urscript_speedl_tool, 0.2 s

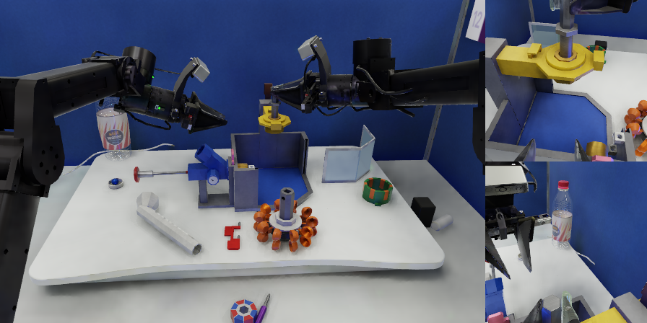R 69 238 723, -93 13 35, 35 -3 94, 12. L -46 292 711, 92 34 20, 21 0 -98, 28. Camera 465, 0 48 88, 100 0 0

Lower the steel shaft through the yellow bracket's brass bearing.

speedl(in_tool([-0.024, 0.000, 0.004, 0.00, 0.00, 0.00]), a=5) # right
rq_move(255) # right
speedl(in_tool([0.000, 0.000, 0.000, 0.00, 0.00, 0.00]), a=5) # left
rq_move(172) # left
